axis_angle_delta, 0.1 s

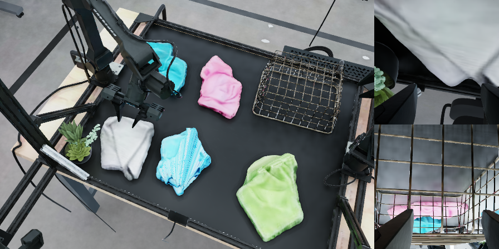R 217 -407 131, -18 72 -67, -97 -23 2, 45. L -182 248 115, -55 15 -82, 2 -98 -19, 43. Camera -595 -131 991, 47 20 -86, 39 -92 0

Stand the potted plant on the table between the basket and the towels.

right position: 0.0 0.0 0.0; rotation: -0.16 -0.56 0.81 0.1; gripper: 4.6
left position: -3.9 4.3 0.4; rotation: 0.02 0.20 -0.98 16.0; gripper: 4.4
